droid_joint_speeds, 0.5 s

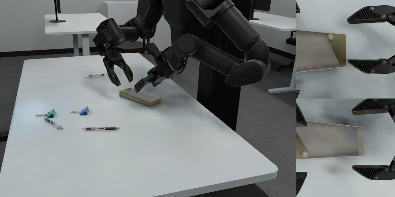R joints -11 -47 32 -125 7 20 85, 255 -67 71, -32 55 -77, 87 49 -1, 72. L joints 31 35 -38 -158 -18 65 -25, 187 1 57, 35 -61 -71, -87 -49 0, 108. Camera 565 1285 540, -28 -89 -37, -95 30 1

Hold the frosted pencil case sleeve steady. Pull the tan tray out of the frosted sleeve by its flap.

[-0.20, 0.01, 0.39, -0.20, 0.38, 0.39, -0.03, 0.80, 0.00, -0.06, 0.02, 0.26, 0.05, -0.22, 0.06, 0.00]
